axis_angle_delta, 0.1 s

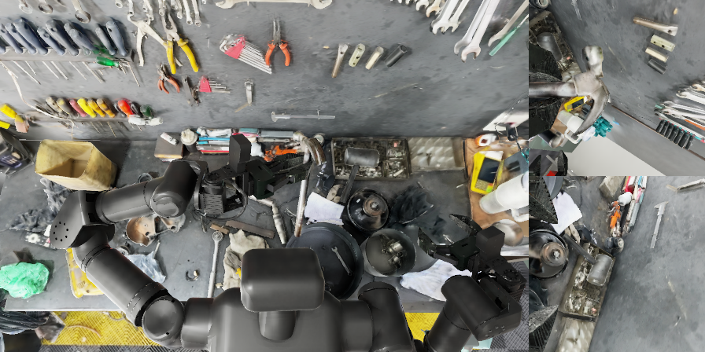R 271 -441 347, 76 30 -57, 38 -92 3, 95. L 373 -76 509, 44 -84 -30, -74 -53 41, 21. Camera 55 19 1273, 34 1 -94, 1 -100 -1

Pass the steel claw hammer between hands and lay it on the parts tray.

left position: 0.2 -0.1 0.7; rotation: -0.92 -0.32 0.21 1.2; gripper: 0.0
